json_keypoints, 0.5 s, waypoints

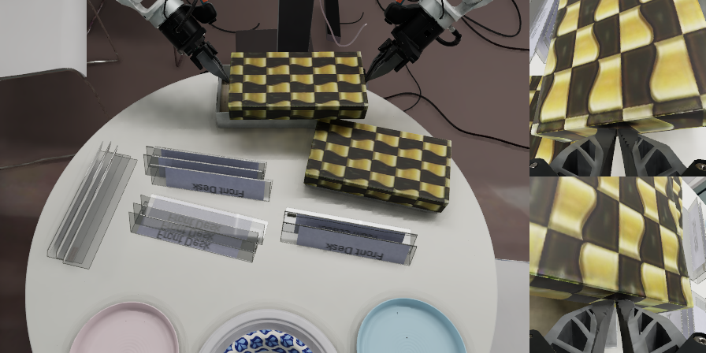R 329 -163 112, 45 62 -64, 83 -2 56, 0. L 340 135 117, 31 -64 -71, -91 3 -42, 0. Camera 964 -94 803, -50 1 -87, 2 100 0
{"right": {"points": [275.0, -236.9, 188.8, 320.9, -162.4, 106.1, 337.4, -162.7, 117.4]}, "left": {"points": [303.1, 211.5, 201.8, 330.9, 135.3, 112.8, 349.1, 134.7, 121.2]}}

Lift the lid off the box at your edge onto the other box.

{"right": {"points": [329.5, -175.8, 191.4, 376.0, -99.7, 110.5, 392.4, -100.2, 122.0]}, "left": {"points": [359.5, 266.5, 203.7, 387.0, 189.2, 115.6, 405.1, 188.6, 124.0]}}
